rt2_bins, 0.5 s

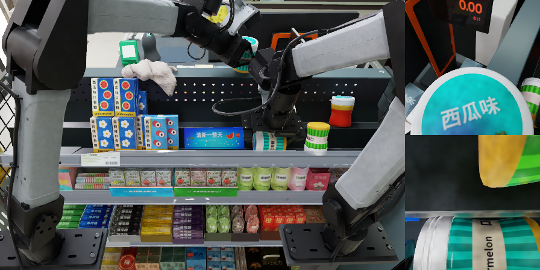R 249 -186 39, 15 0 -99, -3 -100 -1, 94. L 402 -133 194, 39 -73 -57, -88 -47 0, 48. Camera -244 -3 551, 71 -3 -70, -3 -100 1

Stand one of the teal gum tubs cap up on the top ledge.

0 128 128 128 128 128 129 10 128 128 128 128 128 128 158
